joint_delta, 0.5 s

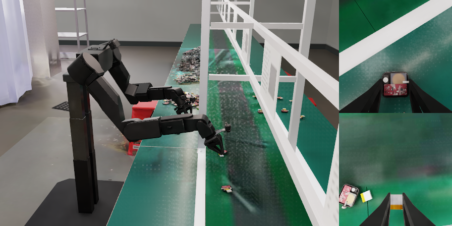R joints -42 10 9 -58 -13 -10 64, 649 -265 53, 57 -5 -82, -13 -99 -3, 17. L joints 19 -30 -20 92 38 -15 -66, 473 217 28, 47 -32 -83, -55 -83 1, 40. Camera 561 -1765 785, -10 93 -34, 99 10 0

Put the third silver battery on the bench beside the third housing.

R505509501493505499500483 L500499508506499503499460
